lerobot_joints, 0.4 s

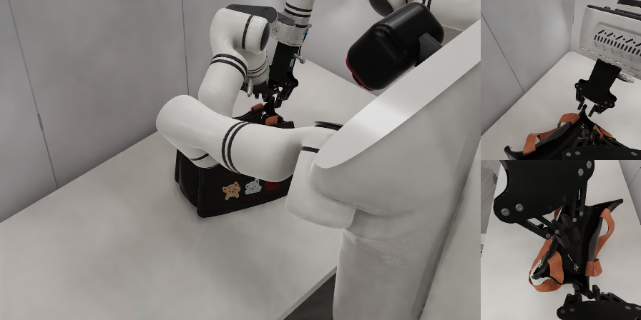R joints 74 92 -69 -12 -137 -90 87, 454 -186 182, 0 33 -94, 100 -3 -1, 25. L joints -74 -106 110 75 -55 -72 -9, 424 -111 253, 32 -49 -81, -83 -55 1, 9. Camera -309 700 1072, 51 -52 -68, -71 -70 0
{"right_j1.pos": 73.8, "right_j2.pos": 92.2, "right_j3.pos": -69.3, "right_j4.pos": -12.4, "right_j5.pos": -136.7, "right_j6.pos": -90.4, "right_j7.pos": 86.9, "right_grip.pos": 40, "left_j1.pos": -73.7, "left_j2.pos": -106.0, "left_j3.pos": 110.1, "left_j4.pos": 74.5, "left_j5.pos": -54.7, "left_j6.pos": -72.5, "left_j7.pos": -9.2, "left_grip.pos": 14}

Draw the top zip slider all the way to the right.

{"right_j1.pos": 73.7, "right_j2.pos": 90.0, "right_j3.pos": -69.3, "right_j4.pos": -16.1, "right_j5.pos": -136.4, "right_j6.pos": -94.9, "right_j7.pos": 88.4, "right_grip.pos": 43, "left_j1.pos": -73.6, "left_j2.pos": -106.0, "left_j3.pos": 110.1, "left_j4.pos": 74.5, "left_j5.pos": -54.6, "left_j6.pos": -72.5, "left_j7.pos": -9.3, "left_grip.pos": 14}
